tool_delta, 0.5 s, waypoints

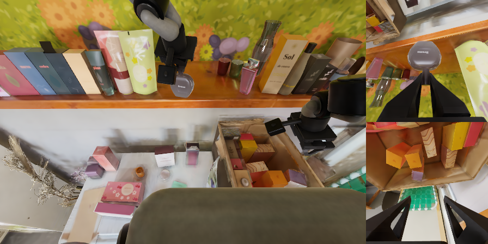R 381 361 254, 32 95 -3, 14 -1 99, 73. L -7 197 427, 13 87 48, -97 0 25, 17. Base. Camera 671, 0 72 69, 100 0 0

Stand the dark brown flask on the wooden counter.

R496472564507498515501 L454530521486500477485 B499500500
